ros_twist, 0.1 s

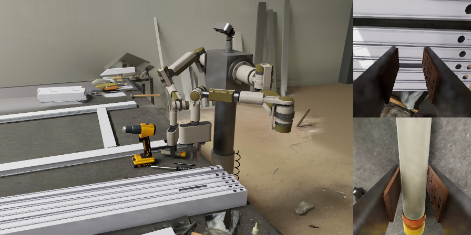R 389 96 24, 0 0 -100, -56 -83 0, 27. L 420 483 192, -1 1 -100, -100 6 1, 26. Camera 949 1675 865, -32 -88 -34, -94 35 0

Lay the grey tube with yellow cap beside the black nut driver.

right_twist: {linear: {x: 0.008, y: 0.000, z: -0.014}, angular: {x: 0.00, y: 0.00, z: 0.00}}
right_gripper: {position: 0.000}
left_twist: {linear: {x: 0.000, y: 0.000, z: 0.000}, angular: {x: 0.00, y: 0.00, z: 0.00}}
left_gripper: {position: 0.026}
